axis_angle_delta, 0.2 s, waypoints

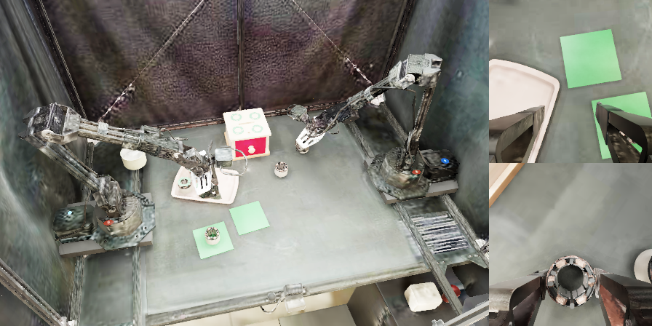R 216 -189 24, 35 23 -91, 58 -82 2, 45. L -4 163 124, -1 -46 -89, -100 2 0, 52. Camera -703 218 1040, 65 -13 -75, -20 -98 0

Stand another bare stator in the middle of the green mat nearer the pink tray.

right position: 0.0 0.1 0.7; rotation: 0.47 -0.09 0.88 0.2; gripper: 3.1
left position: 3.9 -1.9 2.0; rotation: -0.47 -0.02 0.88 7.5; gripper: 5.3
